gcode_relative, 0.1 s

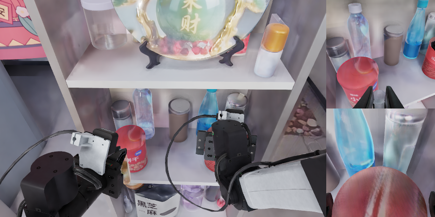R 482 -129 137, 90 -12 -42, -12 -99 2, 97. L 360 129 211, 91 -32 -27, -33 -94 0, 13. Camera 53 2 625, 74 6 -67, 6 -100 -3

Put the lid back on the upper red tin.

T1 G91 G1 X-0.5 Y-0.1 Z0.1 A0.0 B0.0 C0.0 S98.2
T2 G91 G1 X0.0 Y0.0 Z0.0 A0.0 B0.0 C0.0 S0.0
